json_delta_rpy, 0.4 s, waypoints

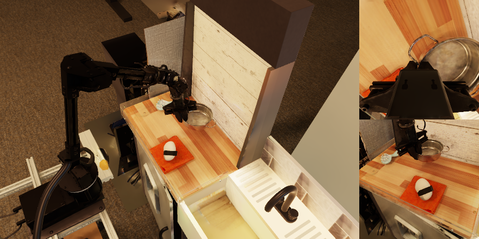R 338 49 63, 17 -8 -98, 86 -47 19, 6. Camera -3 -488 748, 35 57 -74, 85 -52 0

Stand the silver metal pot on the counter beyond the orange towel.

{"arm": {"position": {"x": 16.4, "y": -80.5, "z": -10.7}, "rotation": {"roll": 0.2, "pitch": -0.5, "yaw": -34.4}, "grip": 0.00}}
